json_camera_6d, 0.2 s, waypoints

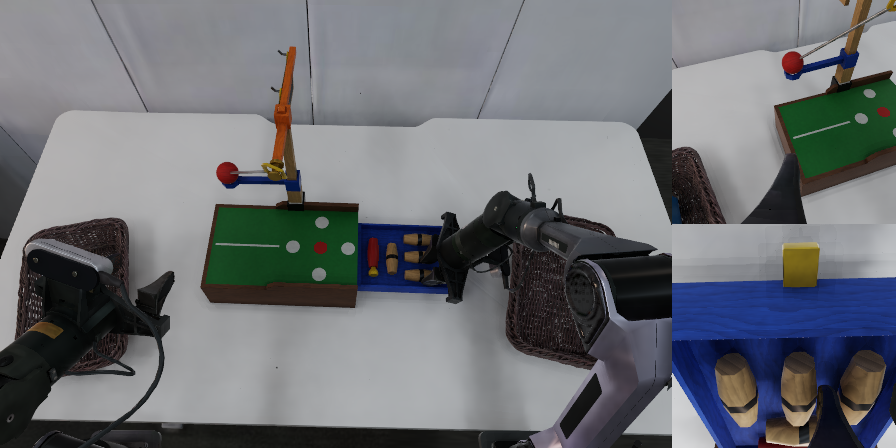R 174 86 876, -38 43 82, -6 87 -48, 36. L -252 62 607, 27 -45 85, 95 28 -15, 69. Camera 884, 1 -48 -88
{"right": {"position": [0.174, 0.086, 0.876], "rotation": [0.922, 0.233, 0.310, -0.058, 0.873, -0.484], "gripper": 0.036}, "left": {"position": [-0.252, 0.062, 0.607], "rotation": [0.173, -0.846, -0.504, 0.948, 0.282, -0.149], "gripper": 0.069}}

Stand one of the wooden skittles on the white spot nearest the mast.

{"right": {"position": [0.169, 0.091, 0.885], "rotation": [0.923, 0.221, 0.316, -0.042, 0.873, -0.487], "gripper": 0.035}, "left": {"position": [-0.252, 0.062, 0.607], "rotation": [0.175, -0.846, -0.504, 0.947, 0.284, -0.148], "gripper": 0.070}}
